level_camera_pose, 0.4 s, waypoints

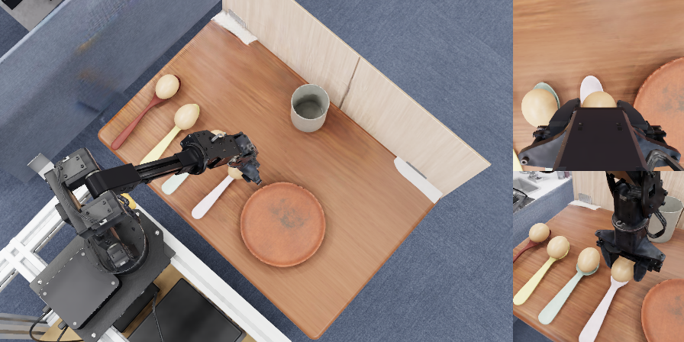R -44 1160 306, 9 99 9, 68 0 -73, 38. Camera 1210, -1 97 25, 100 2 0
R489790327509599509568500427038

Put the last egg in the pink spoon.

R489792328511599511572500431031
